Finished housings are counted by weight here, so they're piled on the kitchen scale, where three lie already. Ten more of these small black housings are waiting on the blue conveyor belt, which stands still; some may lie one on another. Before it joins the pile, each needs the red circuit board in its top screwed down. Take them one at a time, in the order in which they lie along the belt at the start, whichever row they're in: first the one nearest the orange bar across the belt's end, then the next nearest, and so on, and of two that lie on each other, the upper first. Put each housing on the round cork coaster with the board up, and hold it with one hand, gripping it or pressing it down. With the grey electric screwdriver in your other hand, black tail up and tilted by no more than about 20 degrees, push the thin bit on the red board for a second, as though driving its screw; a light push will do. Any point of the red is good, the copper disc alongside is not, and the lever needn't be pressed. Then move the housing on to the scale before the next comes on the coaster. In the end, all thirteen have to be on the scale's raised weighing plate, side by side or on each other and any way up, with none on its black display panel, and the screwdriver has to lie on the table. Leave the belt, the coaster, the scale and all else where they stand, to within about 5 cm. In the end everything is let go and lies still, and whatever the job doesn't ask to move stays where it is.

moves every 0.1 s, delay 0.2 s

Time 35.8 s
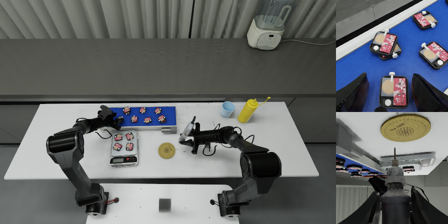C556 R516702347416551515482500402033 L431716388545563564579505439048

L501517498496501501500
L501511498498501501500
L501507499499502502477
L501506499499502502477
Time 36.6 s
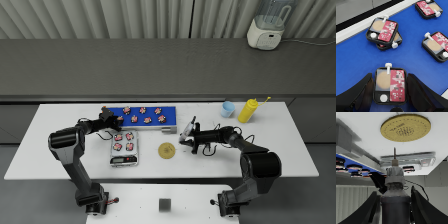C556 R516702347416551515482500402033 L431720388545565562579503439036

L501498499501501502490
L500489499503501502490
L500480499505501502490
L500471499507500503490
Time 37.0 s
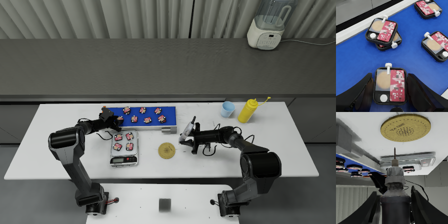C556 R516702347416551515482500402033 L431720388545565562579504439036

L500474499506500502490
L500482499504500501490
L500490498
L500491498
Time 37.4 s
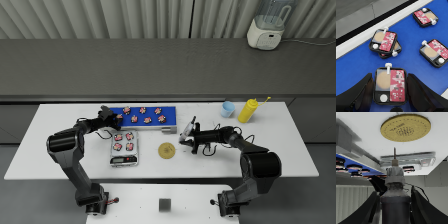C556 R516702347416551515482500402033 L431715388544563564578509438036

L500491499
L500491499
L500493499
L500496499
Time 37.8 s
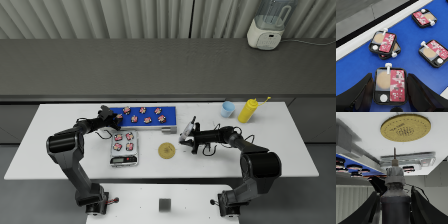C556 R516702347416551515482500402033 L431713388544562565578510438036

hold
hold
hold
hold
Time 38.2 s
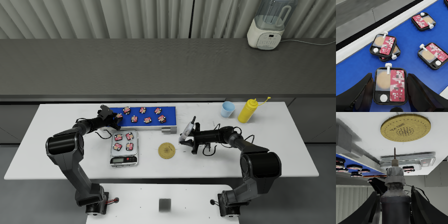C556 R516702347416551515482500402033 L431712388544562565578510438036

L512499493500501500490
L523499487500503500490
L532498481500505499490
L535498480500505500490
L537498480500506500490
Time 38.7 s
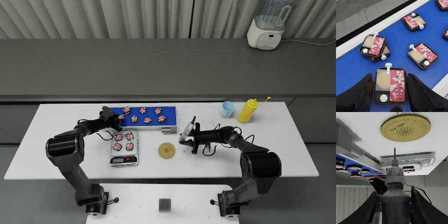C556 R516702347416551515482500402033 L437712383546562563576509436036

L537499480500506500490
L537501480499506500490
L537503480499505500490
L537505480499505500490
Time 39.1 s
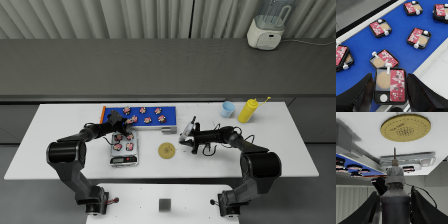C556 R516702347416551515482500402033 L450711376552562559571508430036

L536507479500505500490
L536509479500506500490
L536510480500506500490
L536511480499506500490
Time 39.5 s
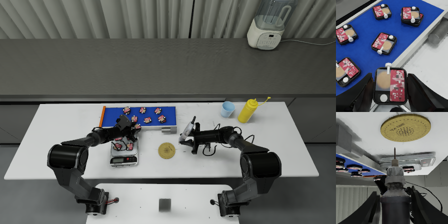C556 R516702347416551515482500402033 L462712368556562555566507425036

L537512480499506501490
L537513479499507501490
L537514479499507500490
R496502499500498500490 L537516479499507500490
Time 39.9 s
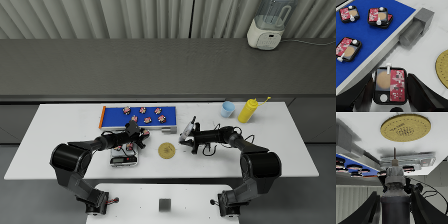C556 R516702347416551515482500402033 L474715361559562551561507421036

R492504499500496500490 L538518478499507500490
R486507497499494500490 L538518478499507501490
R482508496499493500490 L535517480499507501490
R485506496499494500490 L526513485499505501490
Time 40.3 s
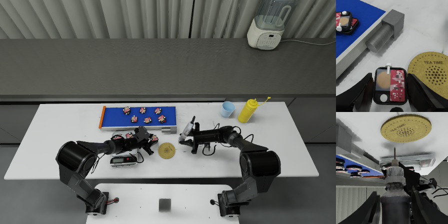C556 R515703347415552513485499401033 L486718353563562546555506417036

R488505498499495500490 L522511488499505500490
R490504498500496500490 L521509491500505500490
R491503498500496500490 L521508492501506500490
R492502498500497500490 L520506494501505499490
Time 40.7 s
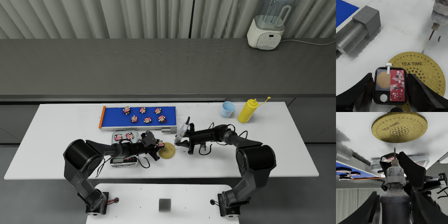C556 R510705346415552507491498400033 L492722348564564543552505415036

R494502498 L516504496501504499490
R495501498500498500490 L514504497501504499490
R496501499 L514504497501505499490
R496501499500498499490 L514505497501505499490
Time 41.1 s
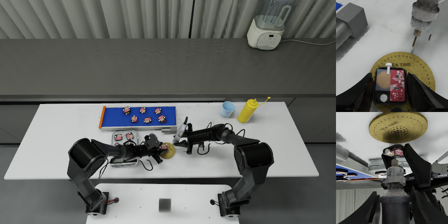C556 R508706346414551505493497400033 L496724346564565541550504414036

R496501498 L514505497501505499490
R496501498500498499490 L514505497501505499490
R498502498 L512502499502505499490
R499501498 L510500500502504499490
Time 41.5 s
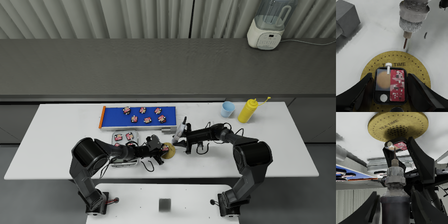C556 R507706346414551504494497400033 L498726344564566538549504413036

R499501498 L509499501502504498490
R499501498 L508500501502504499490
L508500501502503499490
L508499501502503498490
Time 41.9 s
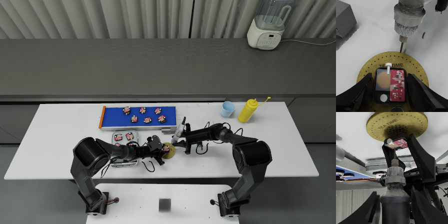C556 R507706346414551503495497400033 L498726344565566538548504412036

L507499500502503499490
L505499500501502499490
L503499499
hold
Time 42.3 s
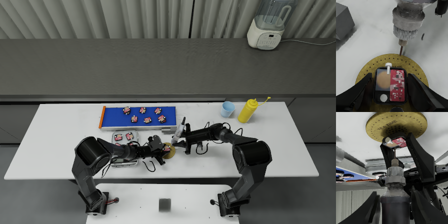C556 R507707345415552502495497400033 L500726345566565538547504412036

hold
hold
hold
hold
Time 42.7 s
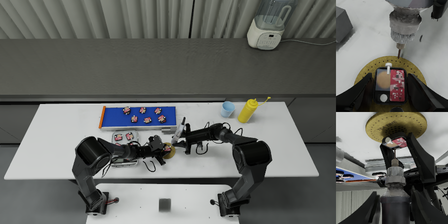C556 R507707345415552502495497400033 L500726345566565537546504411036

R496502498500498500490 L500503500
R491505496499496500490 L499506500499500501490
R490510496497496500490 L499508500
R491513497496496499490 L499508500498500501490
R494512498497497499490 L500506501
R497510499497498500490 L500504501
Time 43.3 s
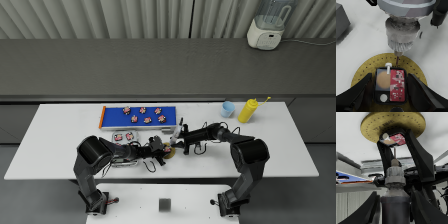C556 R504709344415553498499494400033 L500728344566566536545504411036

R499509500497499500490 L499503502
R499508500 L498503502
R499507500498500500490 L497503501
R499507500498500500490 L497503501
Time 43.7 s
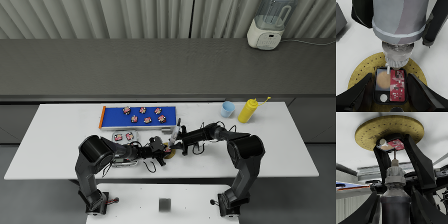C556 R503713344416553495500491400033 L501728344567566535544504410036

R499507501 L497503501
R500507501 L497503501
R500507500 L498503501
R500506500 L498503500
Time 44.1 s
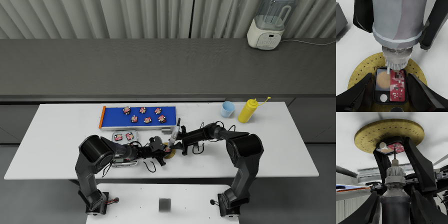C556 R503713345415553495500490400033 L501728344566566536545503411036

R500507499 L499502500
R501506499 L499502500
R501506499 L499502500
R501506499 L499502500
R501506499 L499502500
R501506499 L499502499
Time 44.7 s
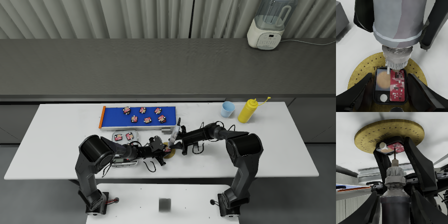C556 R503713345415552495500490401033 L501729345566566536545503411036

R501506499 L499502499
R501505499 L499502499
R501505499
R501505499
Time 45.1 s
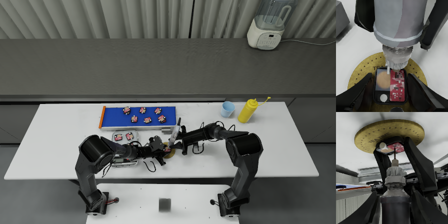C556 R503713345415552495500490401033 L500729345566566536545503411036

R501505499
R501505499
R501505499
R501505499
R501505499
R501505499
R501505499
R501505499
R501505499
R501505499
R502490496503500500490
R503476494508500501490
R509466496508502501490 L500494500501500500490
R514457498506504502490 L500487500502500499490
R521461502504508502490 L495476501504498497490
R527469503503511502490 L490464503506497495490
R526481502502510502490 L480462508506493494490
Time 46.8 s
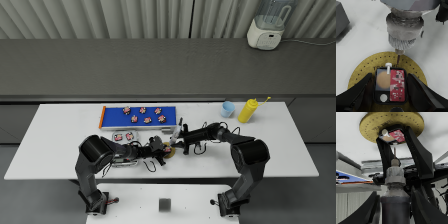C556 R506705345415553503495498400033 L500728344565566536545504411036

R523490503502509502490 L471465515505489494490
R517495502502506502490 L464471517503486495490
R512496502502505502490 L461474517502485495490
R507494503502503503490 L461475517502484495490
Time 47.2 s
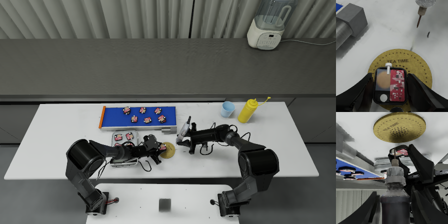C556 R514704346416554511486499401033 L491722346563564544552507415036

R503491503502503503490 L462476517502484495490
R502490502502502503490 L462476516502484496490
R501491501 L461477516502484496490
R501491501 L460478516501484496490
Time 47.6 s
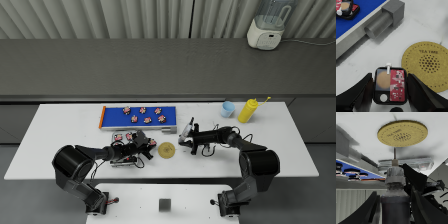C556 R516705346416553514484500401033 L477718351555564554566507425036

R501490501 L460479516501484496490
R500491500 L460481516502484497490
R499493499 L461484515502485497490
R499496499 L473487511502489497490
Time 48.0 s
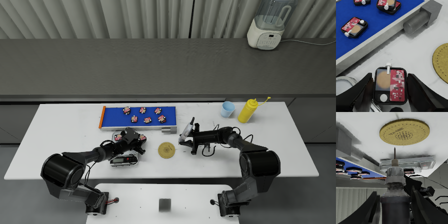C556 R516703347416552516482501402033 L464714356545564563578507438036

R499498499 L478494509502490497490
L481499508502490497490
L481502509502490497490
L488499509502492496490
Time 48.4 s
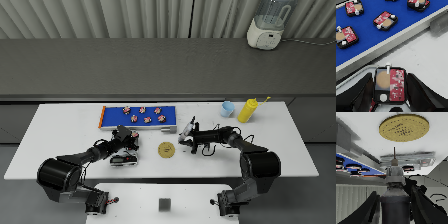C556 R516702347415551515482501402033 L455714358537565567584507446036

L491499508502494496490
L492498508502495497490
L492499508501495497490
L493498508501495497490
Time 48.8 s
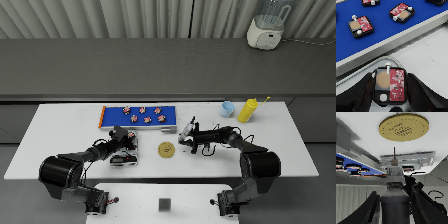C556 R516702347415551515482500402033 L451717359532566568587507452036

L496495507502496496490
L499493506503497496490
L501492506503498496490
L501492506503499497490
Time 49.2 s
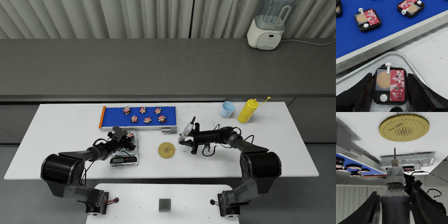C556 R516702347415551515482500402033 L449718360530567568589506454036

L501492506503499497490
L501492506503499496490
L502492505503499497490
L502494504502499498490
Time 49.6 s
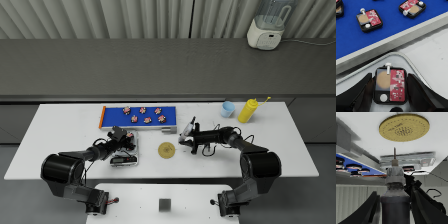C556 R516702347415551515482500402033 L449718360530566569589506455036

L501499502500500499490
L501502502
L501504502499500500490
L501505501
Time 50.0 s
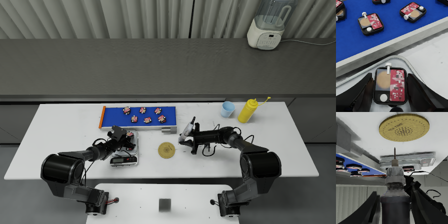C556 R516702347415551515482500402033 L449717361531565569589505455036

L500504501499500500490
L500502501499500500514
L500502501499500501508
L500502501499500501505
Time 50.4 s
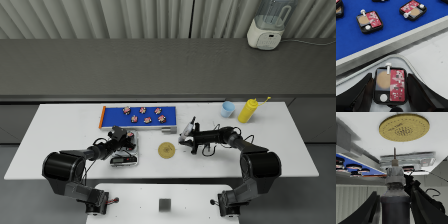C556 R516702347415551515482500402033 L449718361531565569589504455039

hold
hold
L499502499
hold
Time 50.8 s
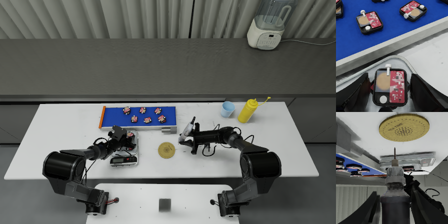C556 R516702347415551515482500402033 L449718361532565569590504456044

hold
hold
hold
L500491500503500499500
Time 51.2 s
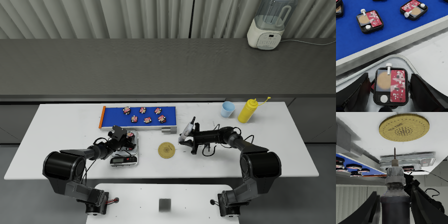C556 R516702347415551515482500402033 L449718361531566569590504456044

L500482500506500499500
L496475511508497506506
L493473521509494513506
L490477531504494517500
L489479537500495516500
L489483538493503515500
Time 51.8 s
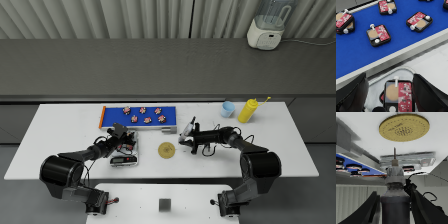C556 R516702347415551515482500402033 L447712367520564574590517460050

L490488537488509514500
L489490537485515510500
L489490536484519505500
L491488536489522497500
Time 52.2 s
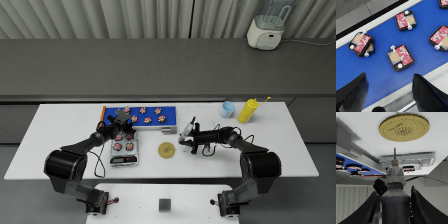C556 R516702347415551515482500402033 L444707381514574566584527452050

L492487533494522492500
L496489521498516492500
L499489516501514491500
L500489514503512491500
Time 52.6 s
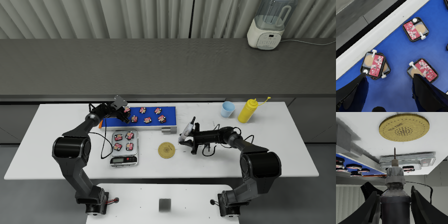C556 R516702347415551515482500402033 L441706394529579554572519433050

L501488514504512491500
L502486512503510491500
L504486506502507492500
L506486503502507491500
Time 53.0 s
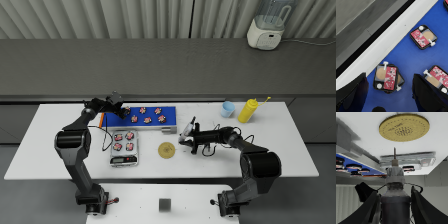C556 R516702347415551515482500402033 L439706400539575553566517426050

L507487501503508491500
L507487502503509490500
L507486502504509490500
L507485502504509490500
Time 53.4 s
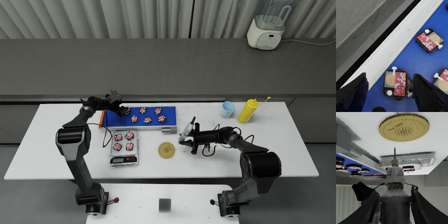C556 R516702347415551515482500402033 L437707403545573552562516423050

L508484501504509490500
L510483498503507491500
L511481495502505492500
L511480493501504493500
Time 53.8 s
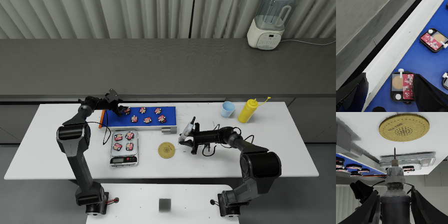C556 R516702347415551515482500402033 L436709406551569551558516420050

L511480493501503493500
L511480493500503493500
L511480493500503493500
L510482493500503494500
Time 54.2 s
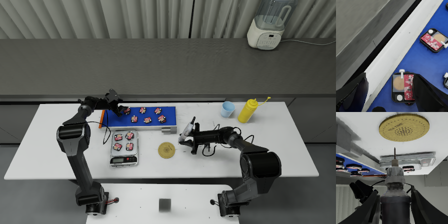C556 R516702347415551515482500402033 L437709406552569551557516419050

L507485495501502495500
L505489497501501497500
L502495499
hold
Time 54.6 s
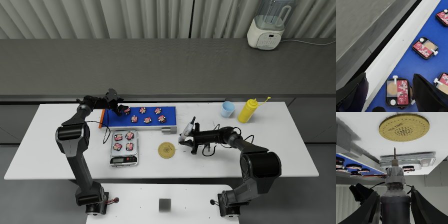C556 R516702347415551515482500402033 L439704405557566550556514418050

hold
hold
L500510499497499500500
L500520498495498499500
L500527498493498499500
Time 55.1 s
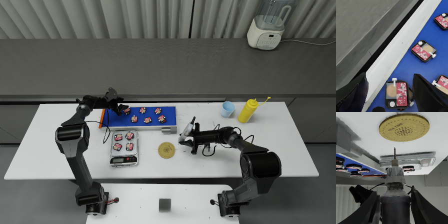C556 R516702347415551515482500402033 L439704405557565550556513418050

L500533498492498499500
L500533498492498499500
L501531498493498499500
L501527499494499500500
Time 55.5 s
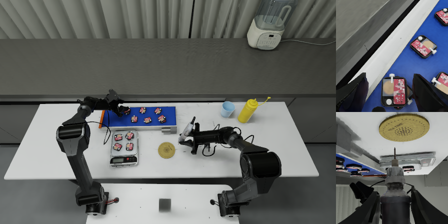C556 R516702347415551515482500402033 L439710404557567547557507418050

L501524499495499500500
L501518499497500500500
L501512500
L501509500
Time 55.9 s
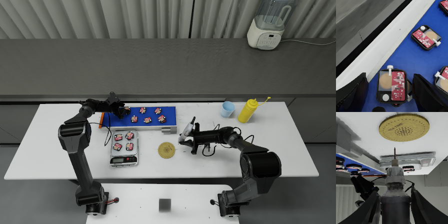C556 R516702347415551515482500402033 L439715404558569544559503419050

L501509499
L501508499
L501508499
L501507499
